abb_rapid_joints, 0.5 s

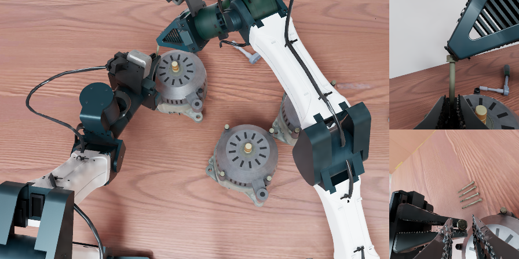R joints 28 137 137 -51 -52 -7, 441 129 238, -2 88 -48, 80 -27 -53, 18. L joints -7 88 30 49 19 4, 415 153 198, 90 -42 -13, -43 -90 -5, 3. Camera -3 1 921, 35 8 -93, 5 -100 -7
T_ROB_R: MoveAbsJ [28.4,136.7,136.6,-51.1,-52.2,-6.6], vmax, fine, tool0;
T_ROB_R: g_MoveTo 17.8;
T_ROB_L: MoveAbsJ [-7.4,87.9,30.4,49.5,19.0,4.3], vmax, fine, tool0;
T_ROB_L: g_MoveTo 2.9;

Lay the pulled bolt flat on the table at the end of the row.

T_ROB_R: MoveAbsJ [27.9,132.4,130.8,-49.9,-51.5,-7.1], vmax, fine, tool0;
T_ROB_R: g_MoveTo 18.3;
T_ROB_L: MoveAbsJ [-2.9,78.9,27.9,37.7,22.0,5.9], vmax, fine, tool0;
T_ROB_L: g_MoveTo 0.0;
